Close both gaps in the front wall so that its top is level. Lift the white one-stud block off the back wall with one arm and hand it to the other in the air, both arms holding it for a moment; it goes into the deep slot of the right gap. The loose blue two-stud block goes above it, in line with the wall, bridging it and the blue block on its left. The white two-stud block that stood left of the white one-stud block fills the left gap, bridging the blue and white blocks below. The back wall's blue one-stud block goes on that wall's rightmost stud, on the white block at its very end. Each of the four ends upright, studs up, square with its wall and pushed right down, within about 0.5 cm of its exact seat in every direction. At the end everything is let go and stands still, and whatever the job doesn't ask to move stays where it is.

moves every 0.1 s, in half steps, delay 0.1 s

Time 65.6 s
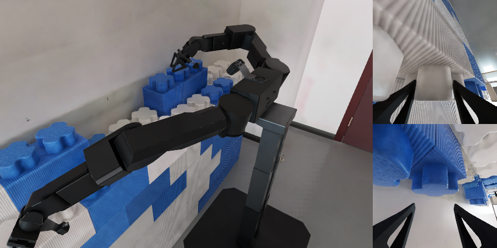C534 R482622565432572488517500402070e585581602 L374677357447584490517499401066e462600390

L501502504
L501502504
R488524497500502500500 L505478506
R475548493500504500500 L510454507
R477564489 L514432512507500503500
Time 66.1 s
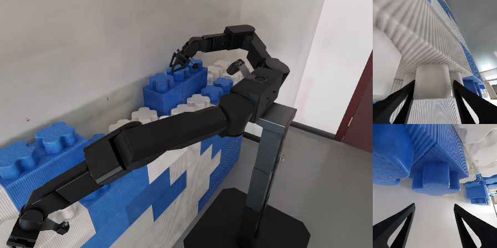C534 R480623565430571489516501401070e584582602 L375675358448585488516496401067e463598389

R488564494 L524430500507498503500
R495540504 L525458494508496501500
R497534502 L535468504510498503500
R494532502 L551466502
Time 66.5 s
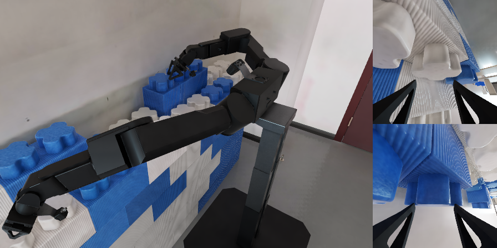C534 R477632564431571489516500401070e579586602 L377661358447584487516495401067e472588380

R496538501 L547464518515498504500
R498526501 L553472526510502500500
R501512502 L559476527507504500500
R501504502 L548484519
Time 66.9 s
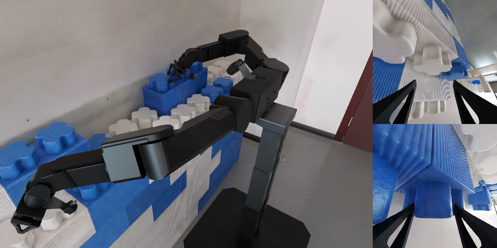C534 R476636564431572489516500401070e577587602 L387654359447584490517499402067e484584369

R501504502 L525482507
R501504502 L503490508
R500504500500502500470 L500500507
R500502500500502500470 L498498504
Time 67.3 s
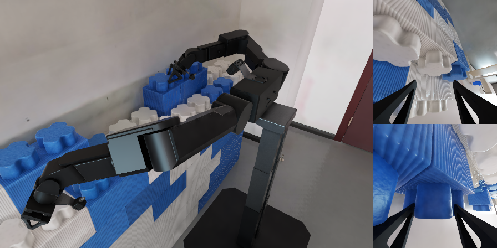C534 R476636564431572489516500401064e577587602 L392652360448585489516497401067e488578369

R502502496502498499482 L498496504
R502504496502498499485 L496496505
R500502497500500500485
R502502499500500500485
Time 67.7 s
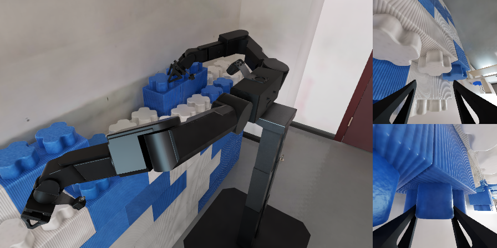C534 R476636564431571490515500401055e577587602 L392651361448585490516498401067e488578368

hold
hold
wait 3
R501476502
R500452500
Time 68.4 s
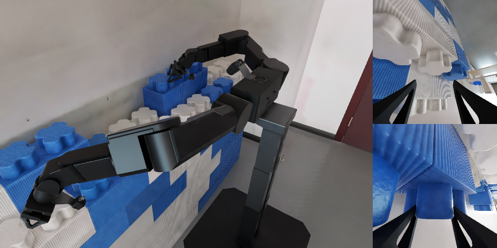C534 R476636564431572490515500401055e577587602 L392651361447584490516498401067e488578368

R498434501
R494428499
R491428501499500506490
R491442501499500506490
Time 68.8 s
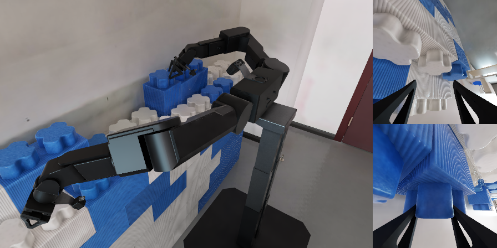C534 R477630564434574489516500401055e578583601 L392651361447584490516498401067e488578368

R491448501499502508490
R493452500497502507490
R494452499499500506490
R493454500500500507490
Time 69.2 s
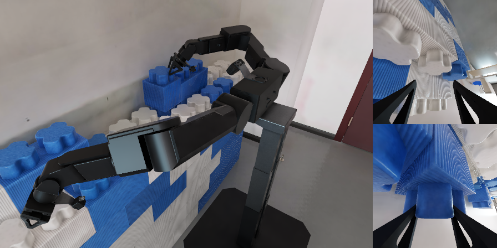C534 R477626564434574489516500401055e579581601 L392651361447584490516498401067e488578368

R493456500500500507490
R493456500499500506490
R493456500497502507490
R493460500499502508490
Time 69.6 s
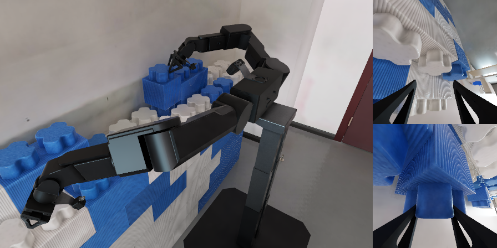C534 R477622564434574490516500401055e579580600 L392651361447584490516499401067e488579368

R494468499499500506490
R494472499
R494472499499500506490
R494472499497500507490
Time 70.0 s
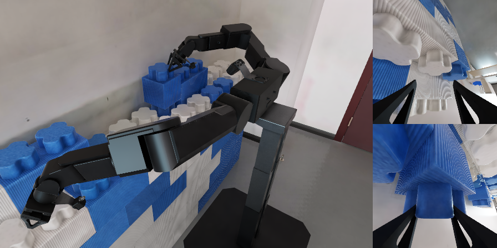C534 R477621564434574490515500401055e580579600 L392651361447584490516499401067e488579368

R494472499497500507490
R497478502
R498488501
R500494500
